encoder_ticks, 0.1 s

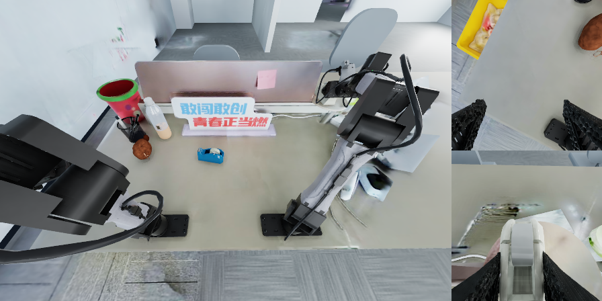R joints -33 123 107 -22 -26 -21, 540 -493 190, 83 -3 -55, -1 -100 3, 42. L joints 77 76 75 -75 15 47, 97 473 192, 29 16 -94, 48 -88 0, 92. Camera -77 -4 558, 59 0 -81, -1 -100 0
1668,3449,3271,1796,1749,1810,42,2926,2916,2896,1199,2217,2578,92

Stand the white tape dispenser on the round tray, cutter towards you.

1669,3450,3301,1757,1751,1809,0,2926,2916,2896,1199,2217,2578,93
